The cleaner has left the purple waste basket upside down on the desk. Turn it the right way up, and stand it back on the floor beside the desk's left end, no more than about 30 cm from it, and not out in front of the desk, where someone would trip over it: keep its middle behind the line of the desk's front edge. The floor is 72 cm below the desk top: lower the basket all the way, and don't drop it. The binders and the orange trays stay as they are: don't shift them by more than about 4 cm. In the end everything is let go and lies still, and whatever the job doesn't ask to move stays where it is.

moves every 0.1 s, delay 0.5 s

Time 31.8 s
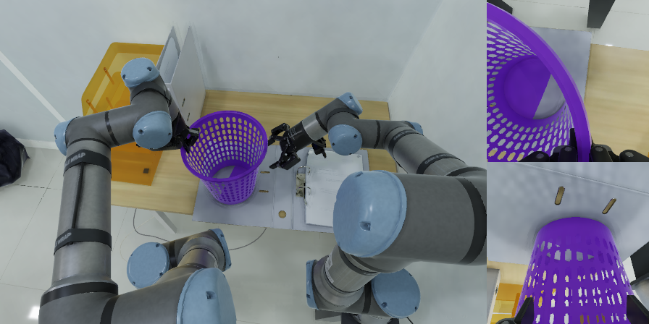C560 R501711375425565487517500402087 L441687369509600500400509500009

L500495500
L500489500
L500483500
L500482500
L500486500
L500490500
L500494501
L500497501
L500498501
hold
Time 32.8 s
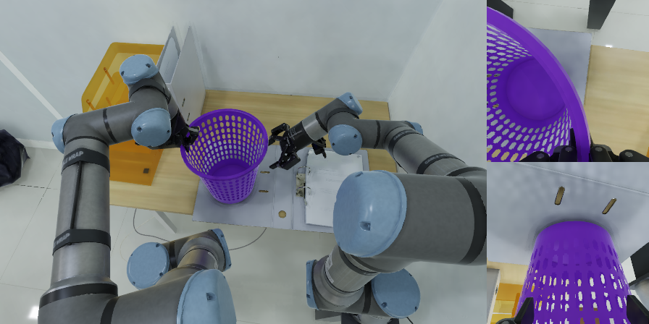C560 R501711375425565487517500402087 L441684369510600500400510500008

hold
L495494502500499500492
L482479506500496500492
L462458510500491500492
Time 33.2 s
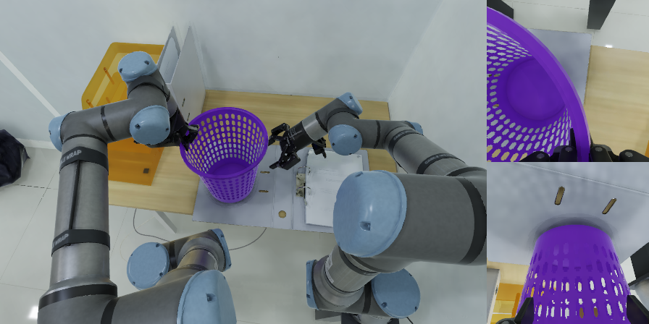C560 R501711375425565487517500402087 L441683369510600500400510500008

L439433511500486500492
L418410506500481500492
L431424503500484500492
L421411492500481500492
L416401479500479500492
L433419480500482500492
L430409468500480500492
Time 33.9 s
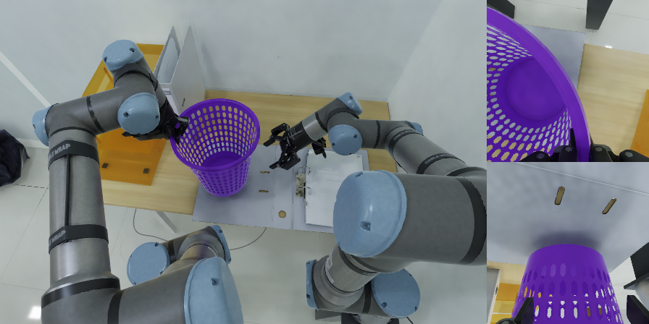C560 R501711375425565487517500402087 L434674371510600500401510494008

L435406457500479500492
L438402448500477500492
L447406443500477500492
L460419446500480500492
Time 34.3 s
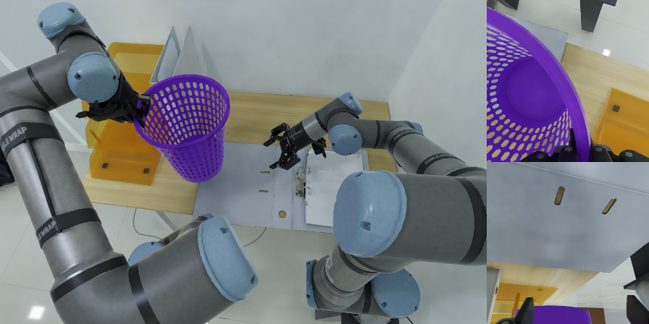C560 R501711375425565487517500402087 L414652370509600502403509478008

L474439457500485500492
L485461471500490500492
L493478483500494500492
L497489491500497500492
